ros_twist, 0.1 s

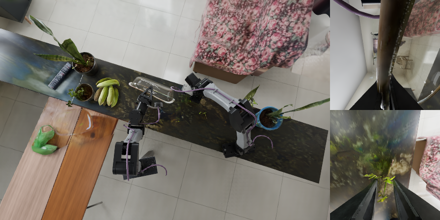R 356 -116 33, -1 0 -100, 82 -57 0, 32. L 410 148 215, 82 -57 5, 3 -4 -100, 7. Camera 145 124 1134, 15 -3 -99, -19 -98 0

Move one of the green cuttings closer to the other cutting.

right_twist: {linear: {x: 0.003, y: -0.004, z: -0.006}, angular: {x: -0.01, y: 0.02, z: 0.00}}
right_gripper: {position: 0.030}
left_twist: {linear: {x: -0.003, y: 0.004, z: 0.002}, angular: {x: 0.00, y: 0.00, z: 0.00}}
left_gripper: {position: 0.000}
